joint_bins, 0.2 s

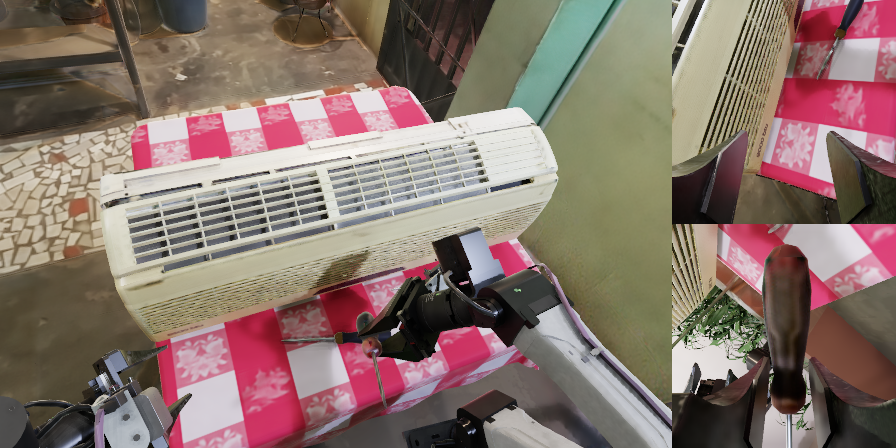R joints 12 55 43 -54 -31 69, 162 -157 169, 23 58 -78, -70 -46 -55, 32. L joints -46 24 32 -27 13 30, 149 130 228, 49 -82 -31, -84 -35 -41, 65. Camera -20 15 777, 54 -22 -81, -23 -97 11

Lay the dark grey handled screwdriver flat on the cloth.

150 127 123 149 122 148 0 127 132 113 152 142 140 190
